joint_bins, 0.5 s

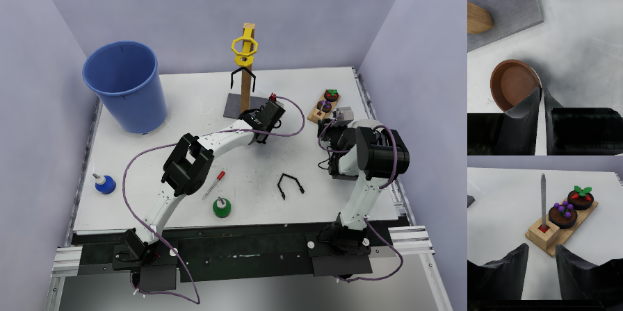R joints -9 114 29 80 -13 -1, 442 -340 70, 99 7 -9, 7 -100 0, 36. L joints -50 136 111 -30 -20 -7, 414 -81 45, 61 -16 -77, -50 -84 -22, 4. Camera -158 35 957, 47 -2 -88, -5 -100 0

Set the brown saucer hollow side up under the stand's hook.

128 128 128 128 128 128 98 129 132 124 136 127 129 0
